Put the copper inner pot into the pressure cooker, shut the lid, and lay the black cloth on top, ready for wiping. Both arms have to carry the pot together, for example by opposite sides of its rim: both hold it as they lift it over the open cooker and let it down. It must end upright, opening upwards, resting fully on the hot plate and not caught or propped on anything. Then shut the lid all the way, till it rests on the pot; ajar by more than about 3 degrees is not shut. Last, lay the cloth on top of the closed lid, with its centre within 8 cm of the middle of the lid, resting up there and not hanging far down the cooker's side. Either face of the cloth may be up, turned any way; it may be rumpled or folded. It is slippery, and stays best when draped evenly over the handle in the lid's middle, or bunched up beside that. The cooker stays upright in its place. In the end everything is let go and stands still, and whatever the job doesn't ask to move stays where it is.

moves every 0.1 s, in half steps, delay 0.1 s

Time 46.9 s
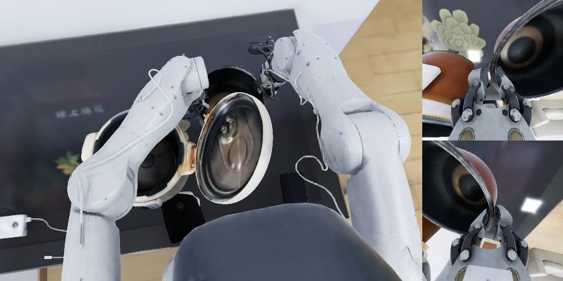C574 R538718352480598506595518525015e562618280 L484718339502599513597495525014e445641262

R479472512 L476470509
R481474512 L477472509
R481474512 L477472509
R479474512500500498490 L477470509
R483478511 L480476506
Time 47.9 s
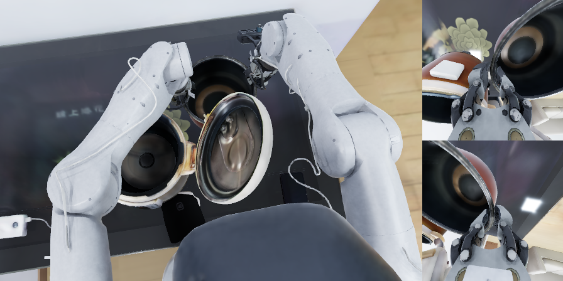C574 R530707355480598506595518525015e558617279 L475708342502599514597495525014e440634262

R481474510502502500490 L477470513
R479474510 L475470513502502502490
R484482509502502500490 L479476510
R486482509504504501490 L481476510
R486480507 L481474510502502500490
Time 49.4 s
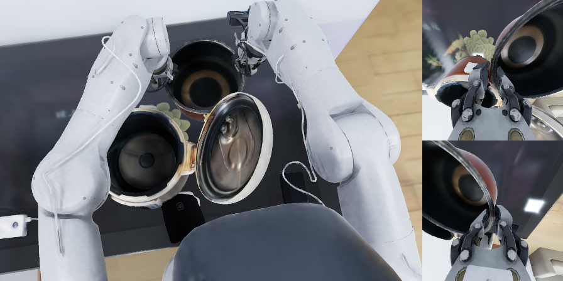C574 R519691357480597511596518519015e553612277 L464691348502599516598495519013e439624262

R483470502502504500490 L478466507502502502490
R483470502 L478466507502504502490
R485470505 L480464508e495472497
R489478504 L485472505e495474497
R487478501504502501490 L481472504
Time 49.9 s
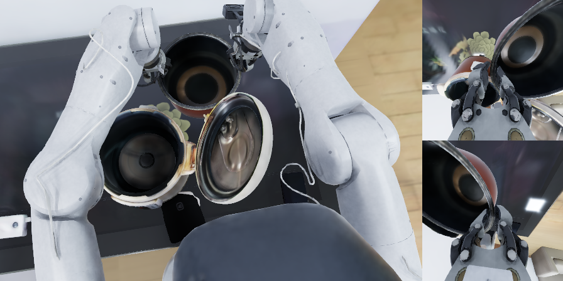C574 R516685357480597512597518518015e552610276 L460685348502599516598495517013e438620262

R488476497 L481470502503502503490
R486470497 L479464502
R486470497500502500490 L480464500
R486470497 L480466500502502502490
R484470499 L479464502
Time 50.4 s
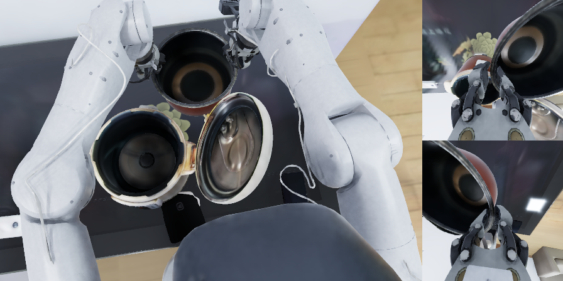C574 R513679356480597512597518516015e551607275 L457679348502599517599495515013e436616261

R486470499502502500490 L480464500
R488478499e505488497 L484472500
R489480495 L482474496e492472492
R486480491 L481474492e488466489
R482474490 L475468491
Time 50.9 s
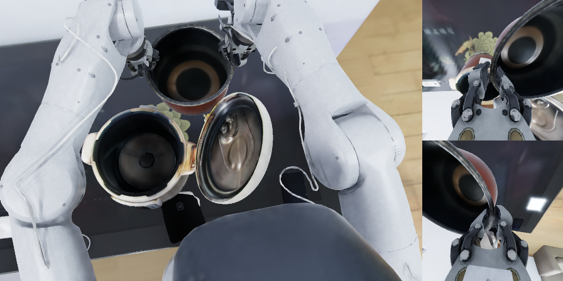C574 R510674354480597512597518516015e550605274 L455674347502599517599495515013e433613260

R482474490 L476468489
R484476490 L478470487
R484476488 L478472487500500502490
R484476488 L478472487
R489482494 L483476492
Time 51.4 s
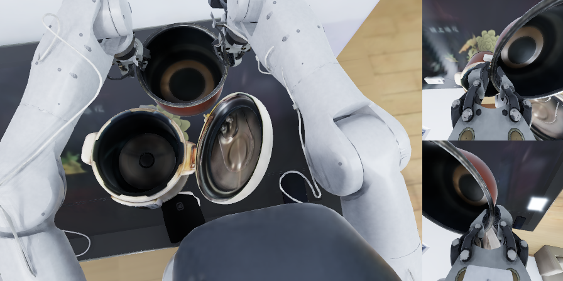C574 R506668351479597513597519515015e549601272 L450668344502599517599496515013e428607257

R488486491e504494499 L482482488e488472487
R487490487500498500490e505492497 L482486482500498502490e482468482
R481488484 L477482476
R483488486500498500490 L478482477
R483488484 L478484477500498500490
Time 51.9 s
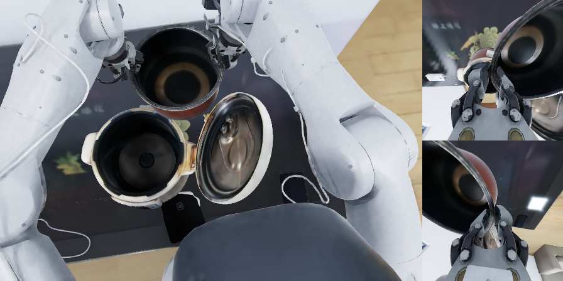C574 R503665347479597512597519517015e549598270 L447665339502599516599496516013e424602254

R485488484500498498490 L478484477
R485488484 L480482477500496502490e482472478
R486490489500498500490 L482484482e488470479
R486494489502498500490e509490498 L482488480
R487496485502496500490e509488498 L481492475502496502490
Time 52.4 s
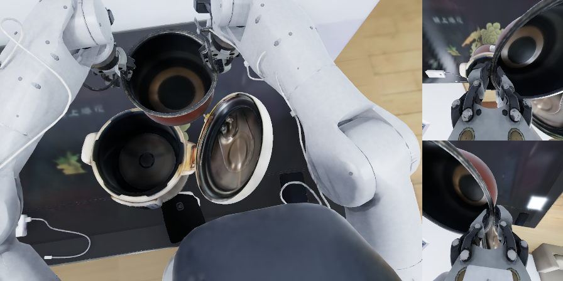C574 R499663343480597511597518519015e548595268 L443663334501599515598496518013e419598249

R485496482 L481492473
R487494485500496500490 L483490476500496500490
R485496484 L481492475
R485498482500496498490 L481492473500496500490e483476474
R485498482 L481492473e486474472
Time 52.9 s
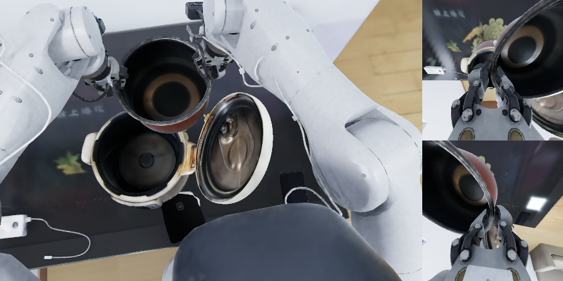C574 R495663338479597509596519522015e549592266 L440663327502599515598495521013e413596244

R487496485e509494498 L480490477502496502490
R487498485502498500490e510494500 L482494478
R487500485500496502490 L485496476502496502490
R487500485 L483496474
R487500483500496498490 L483496474500496502490
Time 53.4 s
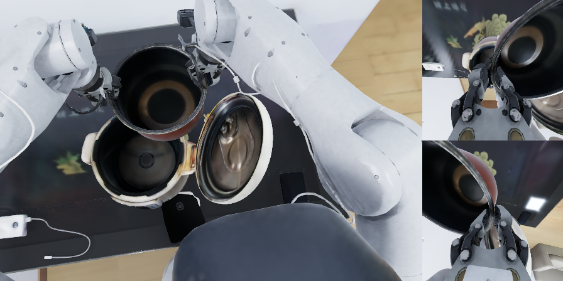C574 R491662334479597508595519525015e549590265 L437663321501599515597495525013e408593238

R485500482 L483496474
R485502484502496498490 L483496474500496500490e488482473
R485502484500496500490e506496501 L481498473e488482471
R487500485e509498504 L483496474502496502490
R489502485500496500490 L485496474
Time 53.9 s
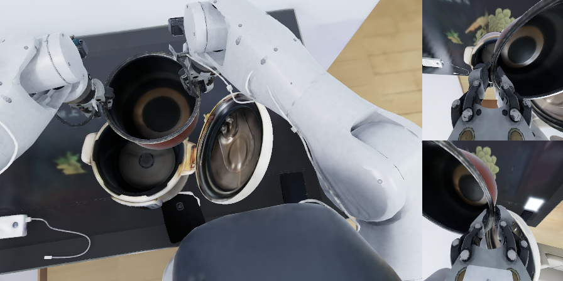C574 R488663329479598507594518528015e549588264 L433663314501599514596495528013e404591232

R489504485 L485498474500496502490
R487502485502496498490 L485498474
R487502483 L483498474502496502490
R487502483500496500490 L483498474502496500490
R487502485e505500503 L483498474502496500490e492486472
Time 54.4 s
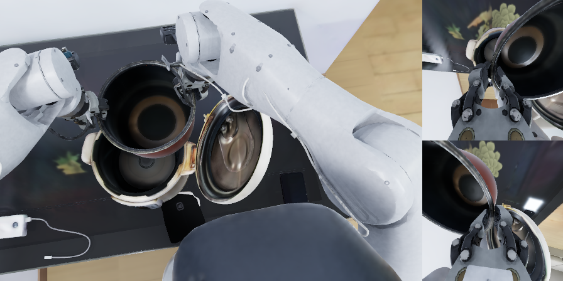C574 R484663324479598506593518531015e549587263 L431663308500599514595495531013e400590226

R487502485500496500490e507502504 L483498474502496502490e494484472
R487502485 L485496476
R489504485502498498490 L487498477500496502490
R487502485502498498490 L485498476
R485502484500496498490 L483498474500496500490
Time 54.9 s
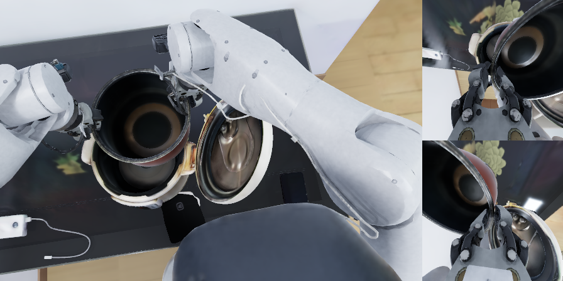C574 R481664319479598505592518534014e549587263 L428664301500599514594496534013e398589220

R485504484 L484498472
R487504485502496500490e507502506 L485498474502496500490
R489504485e511502506 L487498477e497488475
R490502488 L488498479502496502490e501484478
R492502490500498500490 L488498481
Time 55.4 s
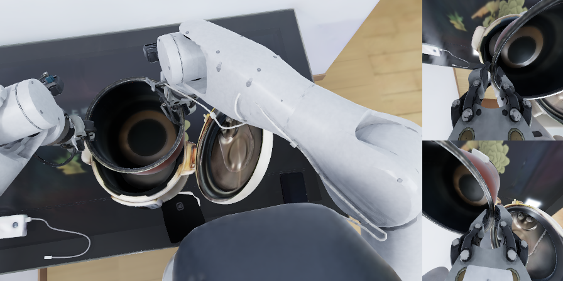C574 R477664314478598505591518538014e549586262 L424665294500599514592495538013e394589214

R493502492 L491498484
R497502497 L494498490
R497502497 L492498490500498502490
R495502495500498498490 L492498488
R493502494e504508509 L491498486e503486484
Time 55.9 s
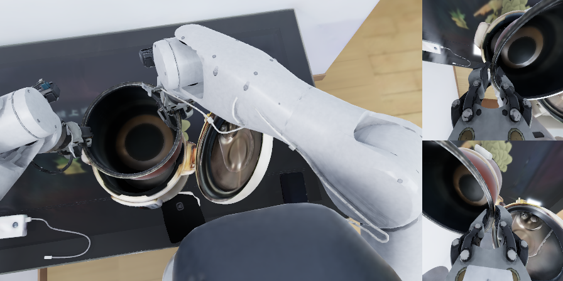C574 R476664312478598504590518539014e549586262 L423665292499599514592495539013e394589211

R495502497e508508510 L492498488500498500490e505484485
R495502497 L492496490
R497502497 L493498492
R496502499502500500490 L494498490502498502490
R496502499 L494498490
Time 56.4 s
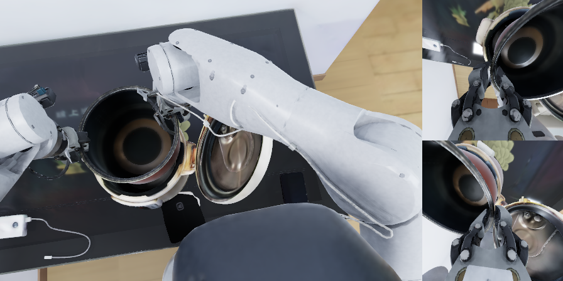C574 R474665310479598504590518540014e549587263 L422665289500599513591495540013e394587208

R496502499 L494498490e506486489
R496502499502500500490 L494498490e509482488
R497500497e505506507 L494496490
R498500500500498498490e506508510 L494498490500498502490
R496502499 L494498490
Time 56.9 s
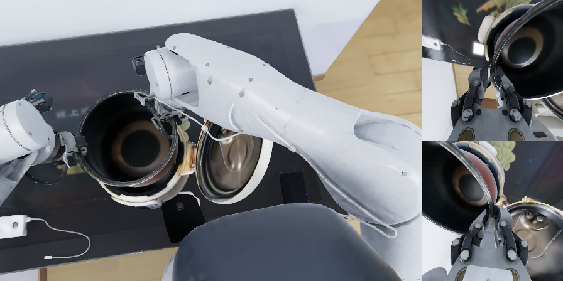C574 R473665308479598504589518541014e550587263 L421665287499599514591495541013e394586205

R496502499 L494498490
R498502500 L495498493e508484490
L497498497e510482494
R499502504 L496496499
R501500506 L496496499
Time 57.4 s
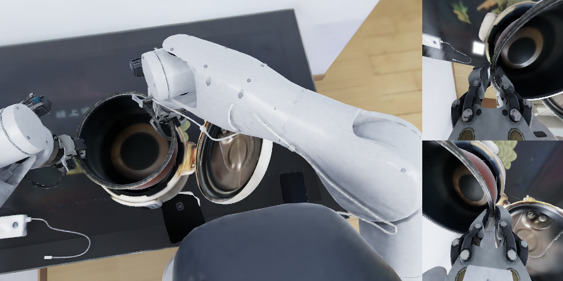C574 R472665307479598503589518542014e549588264 L420665285499599513590495542013e395585204

R501500506 L498496500
R501502504
R501502504
R501502504
R501500504
R501500504
R501500504
R501500504
R501500504
R501500504
R501512506 L496508501
R498524508 L495520503
R498534508 L493530503
R498532508 L495528503
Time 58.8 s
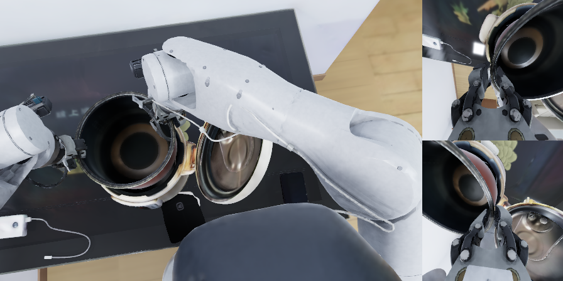C574 R471668308479598503589518542014e549589265 L420668286499599514590495542013e394585205

R501530506 L496526501
R501532506 L498526500e507494508
R501534504 L498528500e507492508
R501534504e508522518 L498528498
R503530505e509520516 L498526498
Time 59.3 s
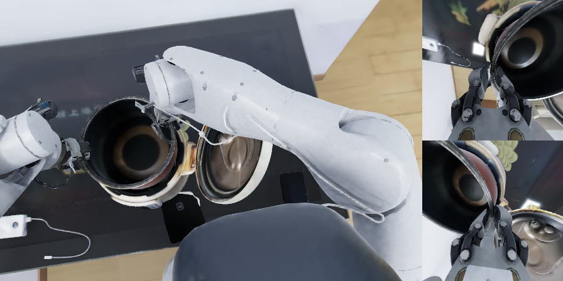C574 R471675308479598503589518542014e548593267 L419675286499599514590495542013e394586207

R502532502 L498526498
R503532505 L500528498
R505534505 L502530498
R505534505 L502528498e506496511
R505530505 L502526498e508494512
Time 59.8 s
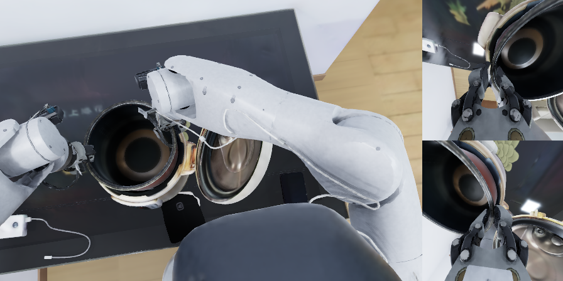C574 R471682308479598503589518542014e549597269 L419682286498599514590495543013e394588209

R505528505 L502524498
R505528505 L502522498
R505526505 L503522497
R505524505e508518512 L502518498
R505522507e508518512 L502516498
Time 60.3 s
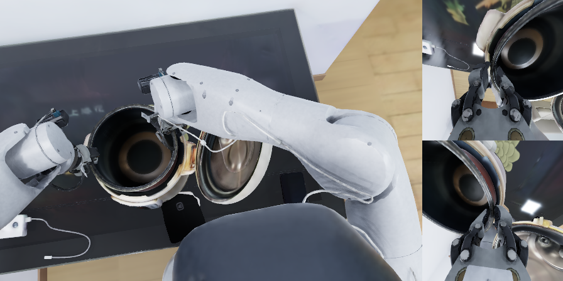C574 R471688308479598503589518542014e549600271 L419688286498599514590496543013e394589212

R505520505 L502514498
R505516505 L502512498e508492508
R505512505 L502508500e510488508
R505512505 L500508498
R505514505 L502508498
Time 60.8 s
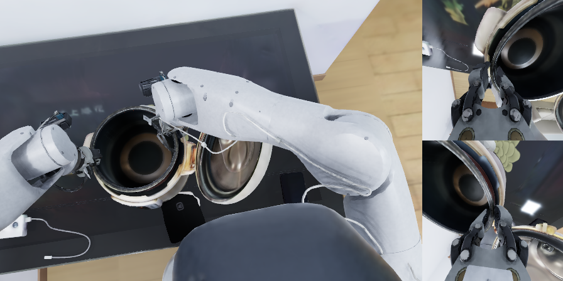C574 R471691308479598503589518542014e549603272 L419691286498599514590496543013e395589213

R505514505 L502510498
R505514505 L502510498
R505514505 L502510498
R505514505 L502510498
R505512505e507514508 L502506498
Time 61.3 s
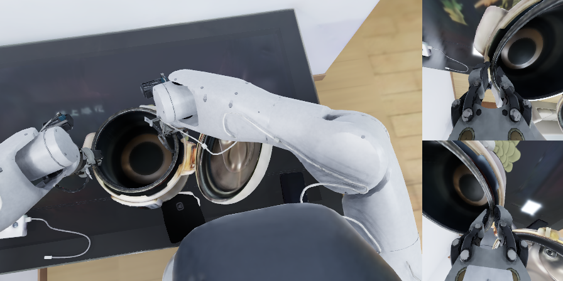C574 R471694308479598503589518542014e549604273 L419694286498599514590496542013e395589215

R505512505e508514508 L502506498e509492506
R503512505 L502508498e509490506
R503512505 L500508498
R503512505 L500508498
R503512505 L502508498
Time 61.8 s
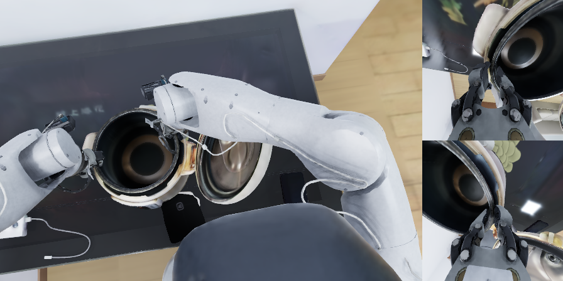C574 R471696308479598503589518542014e550606274 L419696286499599514590495542013e395589216

R503508505 L502504498
R505504505
R505502507
R505502507
R503502507
R503502507
R503502505
R503502505
R503502505
R503502505
R503502505
R503502505
R503502505
R503502505
R503502505
R503502505
R503502505
R503502505
R503502505
R503500505502500500514 L500498500500500500514
R503496505502500500510 L500496500500500500512
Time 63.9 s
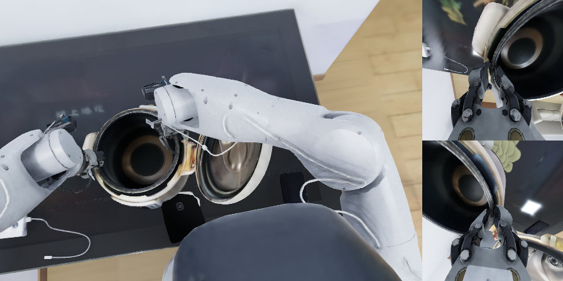C574 R471697308479598503589518542015e550607274 L419697286498599513591496542013e396589216

R502484500500500500515 L498488502502500500515
R498474491498498502507 L499478504502500500507
R496470489 L499472504
R495470487 L497472505
R491476484 L497478505
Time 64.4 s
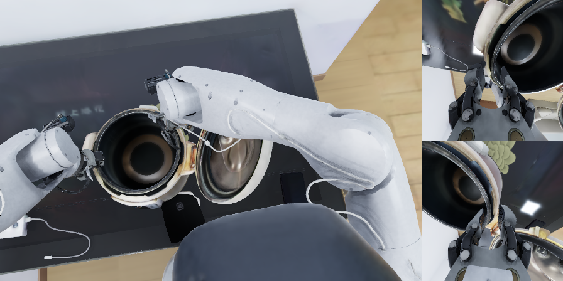C574 R473692311480598505590517541030e551604274 L419693285499599513590496542029e396588214

R491474486501496504500 L502478502502498498500
R491472486502494509500 L504474499503496497500
R491468486504492511500 L506472499505494495500
R490468488504492511500 L508472500505494495500
R491468486504492511500 L509472498505496495500e502486480
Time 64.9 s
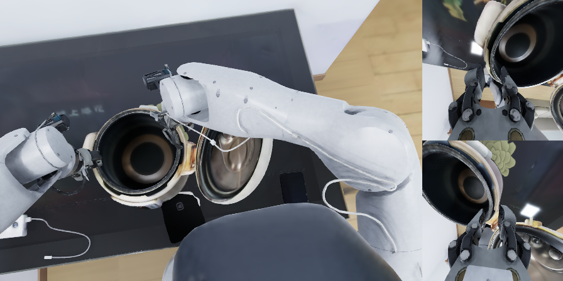C574 R473686311475596508588519544030e556600273 L420688284501599514589493545029e395586210

R492470488504494511500 L509472498505496497500e506484483
R494472490504494509500 L507478497502494498500
R495472495504494509500 L511482494501494496500
R495470497504494509500 L514484493499494496500
R497470497504494509500 L514484491499494496500
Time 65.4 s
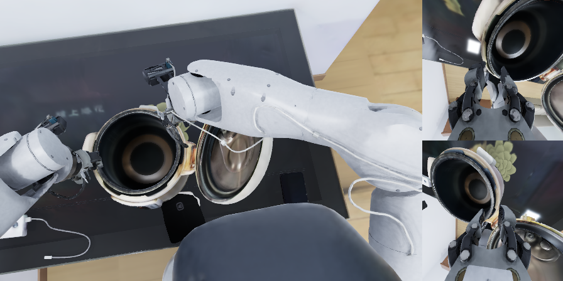C574 R474679312468594513585523547030e562596273 L423683281504599514586490549029e396584206

R497470497504494509500 L516484491501494496500e512482490
R496472499504494509500 L516484491501494496500e516478491
R496472499504494509500 L510486492500494498500
R495478495502494509500 L507488495500496498500
R497478497502494509500 L510492494498496498500
